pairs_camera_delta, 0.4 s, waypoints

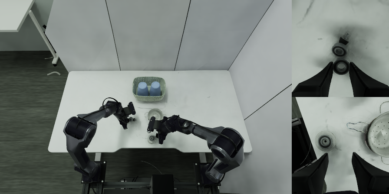R 72 204 964, -25 39 89, 25 -86 45, 45. L -123 142 1040, 17 42 89, 30 84 -45, 31. Camera 1015, -1 -48 -88

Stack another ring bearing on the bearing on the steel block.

R: position x=+115 y=-66 z=+44 rotation rx=-1.6 ry=+0.2 rz=-13.6 grip=+1 | L: position x=+73 y=+55 z=-73 rotation rx=-1.1 ry=+0.7 rz=+2.8 grip=-31
